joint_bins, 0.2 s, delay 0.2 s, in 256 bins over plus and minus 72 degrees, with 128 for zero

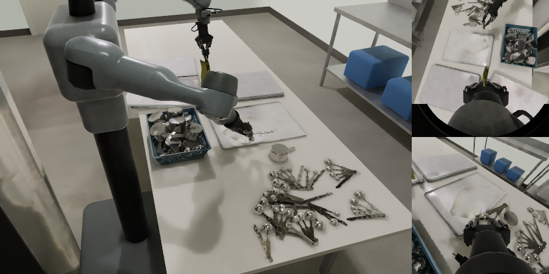R joints 18 60 -91 93 94 -16 32, 562 -13 87, 55 28 -79, 66 -73 20, 40. L joints 111 46 -35 -72 -61 -9 55, 495 440 263, 4 -26 -97, -99 -16 0, 9. Camera 110 -1009 928, 20 76 -62, 97 -26 -1

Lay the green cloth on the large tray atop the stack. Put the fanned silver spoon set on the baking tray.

124 140 128 102 129 124 105 0 125 118 130 131 139 116 130 0
